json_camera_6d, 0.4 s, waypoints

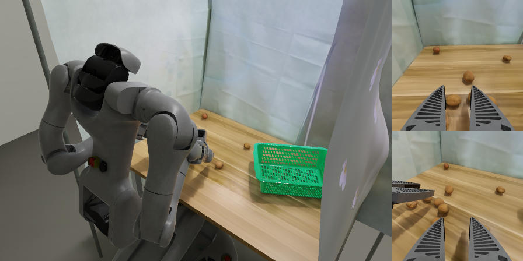R 39 110 1404, 15 11 98, 98 10 -16, 58. L -47 34 1516, 55 14 82, 74 38 -56, 58. Camera 951, 0 -83 -56
{"right": {"position": [0.039, 0.110, 1.404], "rotation": [0.117, -0.988, 0.096, 0.982, 0.101, -0.160], "gripper": 0.058}, "left": {"position": [-0.047, 0.034, 1.516], "rotation": [0.389, -0.915, -0.105, 0.739, 0.378, -0.557], "gripper": 0.058}}

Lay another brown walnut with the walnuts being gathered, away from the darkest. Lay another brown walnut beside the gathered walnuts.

{"right": {"position": [0.097, 0.129, 1.380], "rotation": [0.179, -0.980, 0.088, 0.961, 0.155, -0.231], "gripper": 0.060}, "left": {"position": [0.022, 0.021, 1.537], "rotation": [0.416, -0.900, -0.128, 0.699, 0.407, -0.588], "gripper": 0.060}}
